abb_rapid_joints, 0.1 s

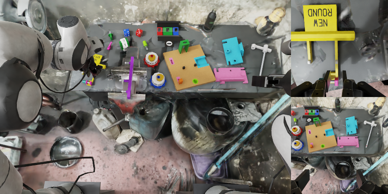R joints -3 -64 -6 -162 -3 127 -8, 352 -357 402, 50 -2 -87, 1 -100 2, 88. L joints -5 24 0 -125 0 147 8, 556 261 51, -2 1 -100, -23 -97 0, 26. Camera 72 -2 922, 39 0 -92, 2 -100 1
T_ROB_R: MoveAbsJ [-3.4,-64.1,-6.2,-161.6,-3.3,126.9,-8.0], vmax, fine, tool0;
T_ROB_R: g_MoveTo 88.4;
T_ROB_L: MoveAbsJ [-5.1,23.9,0.5,-124.6,0.3,147.0,7.6], vmax, fine, tool0;
T_ROB_L: g_MoveTo 26.2;

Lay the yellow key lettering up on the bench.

T_ROB_L: MoveAbsJ [-5.1,26.5,0.4,-124.3,0.3,150.2,7.6], vmax, fine, tool0;
T_ROB_L: g_MoveTo 26.0;
